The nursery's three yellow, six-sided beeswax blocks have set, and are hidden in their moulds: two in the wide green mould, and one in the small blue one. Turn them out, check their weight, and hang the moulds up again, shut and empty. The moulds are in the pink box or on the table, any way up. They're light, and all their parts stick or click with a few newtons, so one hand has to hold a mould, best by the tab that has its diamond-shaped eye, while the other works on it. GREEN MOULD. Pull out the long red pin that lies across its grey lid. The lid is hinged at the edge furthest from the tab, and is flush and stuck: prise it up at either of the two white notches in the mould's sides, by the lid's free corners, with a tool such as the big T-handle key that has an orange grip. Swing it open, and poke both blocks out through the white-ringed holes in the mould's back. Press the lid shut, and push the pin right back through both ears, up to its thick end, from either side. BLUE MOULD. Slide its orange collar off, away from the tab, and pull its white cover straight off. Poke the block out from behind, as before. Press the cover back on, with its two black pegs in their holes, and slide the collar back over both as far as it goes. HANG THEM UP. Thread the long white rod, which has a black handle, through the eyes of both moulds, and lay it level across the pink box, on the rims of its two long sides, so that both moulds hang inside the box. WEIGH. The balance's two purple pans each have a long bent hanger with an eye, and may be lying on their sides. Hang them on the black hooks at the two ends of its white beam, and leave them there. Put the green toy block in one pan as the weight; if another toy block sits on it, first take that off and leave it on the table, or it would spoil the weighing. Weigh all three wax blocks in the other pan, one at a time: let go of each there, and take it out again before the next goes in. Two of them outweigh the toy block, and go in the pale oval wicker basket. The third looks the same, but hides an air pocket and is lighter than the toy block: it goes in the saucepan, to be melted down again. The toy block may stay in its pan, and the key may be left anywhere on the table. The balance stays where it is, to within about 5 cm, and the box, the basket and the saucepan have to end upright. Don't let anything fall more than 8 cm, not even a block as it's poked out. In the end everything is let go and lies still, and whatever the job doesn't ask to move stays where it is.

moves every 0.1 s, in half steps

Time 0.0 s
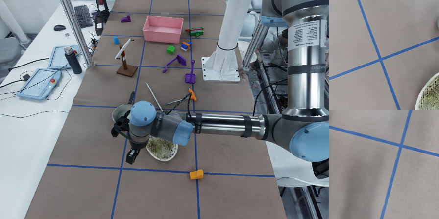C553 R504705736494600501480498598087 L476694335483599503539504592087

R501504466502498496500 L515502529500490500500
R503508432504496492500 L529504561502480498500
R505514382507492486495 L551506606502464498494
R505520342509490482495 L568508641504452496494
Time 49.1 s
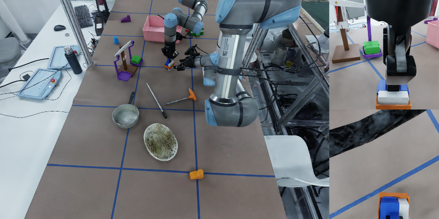C553 R512730527500600501584500445013 L524729518428553546554500584078

R496494496
R496494498
R498496498
hold
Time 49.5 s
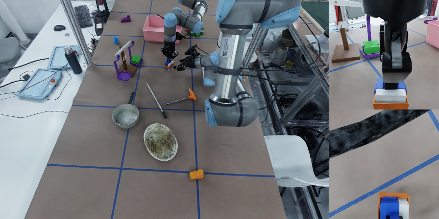C553 R512730526500600501584500446013 L524729518428553546554500584078

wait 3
L484510509
L469520517
L453532528
L440540537500502502500
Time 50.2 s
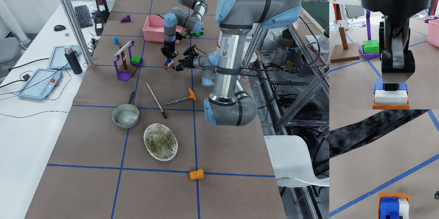C553 R512730526500600500584500445013 L522731519429553546554500584078

L442540537
L445536534
L455530528
L461524524
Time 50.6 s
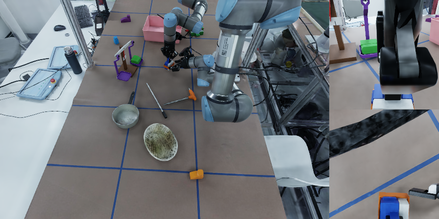C553 R512730526500600500584500445013 L515736524429552547555500584078

L473516517
L482510511
L488506507502500500460
L492502504502500500460
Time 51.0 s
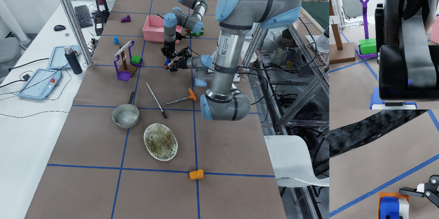C553 R512730526500600500584500445013 L512738525429552547555500584078

L496500502502500500460
hold
L500498500500500500460
L502498500500500500460
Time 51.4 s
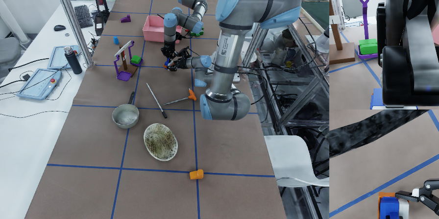C553 R512730527500600500584501446013 L512738526429552547555500584063

L502498500500500500460
hold
L502506500
L500514500
L500530500
L500546500
L500556500
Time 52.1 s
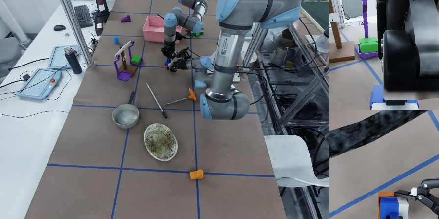C553 R512730526500600500584500446013 L512739526429552547555500584063

L502562500
L502558500
L500554500
L500540500
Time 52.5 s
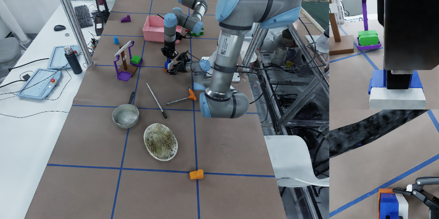C553 R512730526500600500584500446013 L512746526429552547555500584063

L502526500
L502516500500500500514
L502508500500500500512
L502506500500500500512
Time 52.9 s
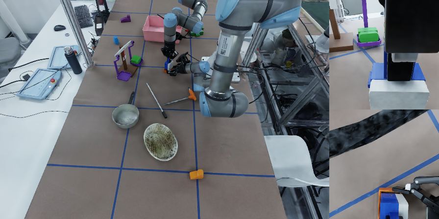C553 R512730526500600500584500446013 L511749525429552547555500584065

L502504500500500500512
L502504500500500500509
hold
hold
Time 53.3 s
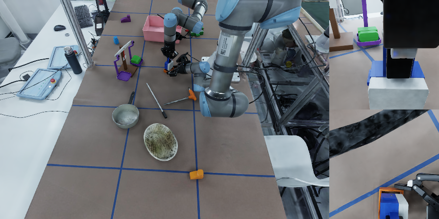C553 R512730526500600500584500446013 L512749525429552547555500584075

hold
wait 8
L506480496
L512462491
L514450489498500500493
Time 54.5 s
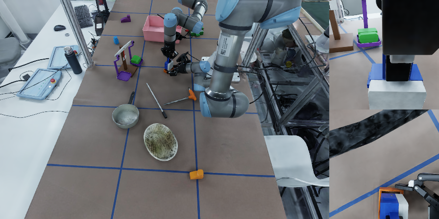C553 R512730526500600500584500446013 L512747525428552547555500584075

L516444489498500498493
L512446491498500498491
L508448496
L506462498
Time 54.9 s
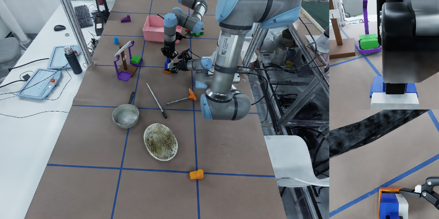C553 R512730526500600500584500446013 L514741524429552547555500584067

L504476498
L502488498500500500460
L502496498500500500460
L502500498500500500460
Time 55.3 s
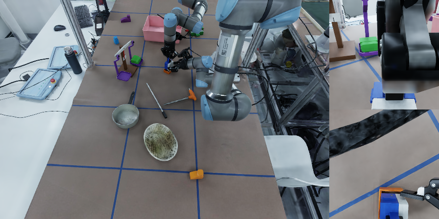C553 R512730526500600500584500446013 L514738524429552547555500584060

hold
L500500500500500500460
L500500500500500500460
L500500500500500500460
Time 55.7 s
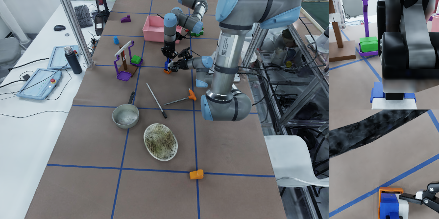C553 R512730526500600500584500446013 L514738524429552547555500584054

hold
L506500496
L514500491
L521500487
L525500483
L539502476
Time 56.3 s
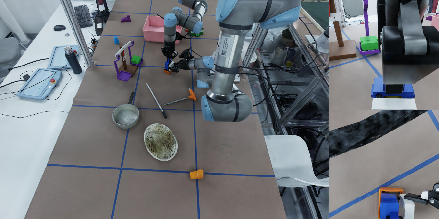C553 R512730526500600500584500446013 L516739523429553547555500584054

L549504468
L545520472
L537536476
L525546483
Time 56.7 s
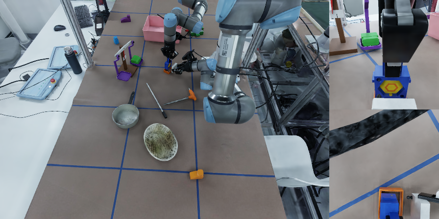C553 R512730526500600500584500446013 L521740520429552547555500584054

L514552489
L508540494
L504526498
L502514500500500498514
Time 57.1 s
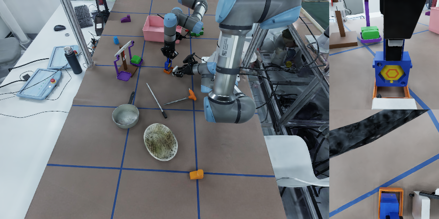C553 R512730526500600500584500446013 L523746518429553547555500584054

L500506502500500498512
L500502502500500498512
L500502502500500498512
L498500500500500500509
